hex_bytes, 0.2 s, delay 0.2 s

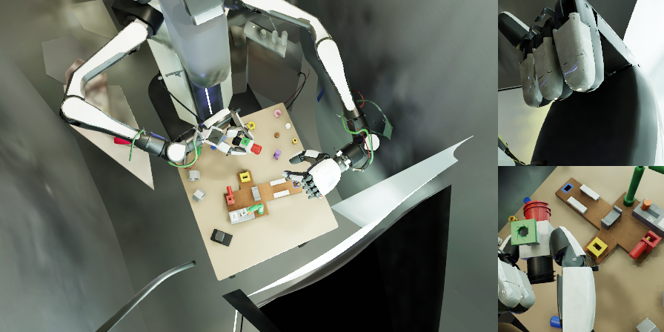R -7 1297 450, 54 81 -21, -44 6 -89, 31, tips 43 101 66, 46 45 72, 22 75 5, 35 74 -9, 46 75 -28. L 120 1245 358, -89 -2 46, -43 -32 -84, 34, tips 39 -104 73, 39 -44 75, 22 -73 14, 36 -74 -2, 51 -73 -16. Camera 1452, 0 96 28, 100 0 0

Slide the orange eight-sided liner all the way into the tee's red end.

7527DB9487FE7CD781D5C80080080080080080080080080080080080080080080086D7D977881A92081CA94800800800800800800800800800800800800800800800
